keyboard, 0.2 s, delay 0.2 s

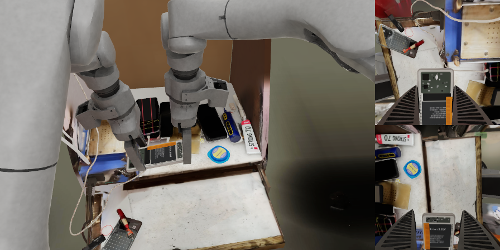R -20 667 561, -3 100 0, 7 1 -100, 94. L -139 698 552, 19 98 1, -5 0 100, 69. Camera 906, -2 73 69, 100 2 0

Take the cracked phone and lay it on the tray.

R> a6 f1 L> x6
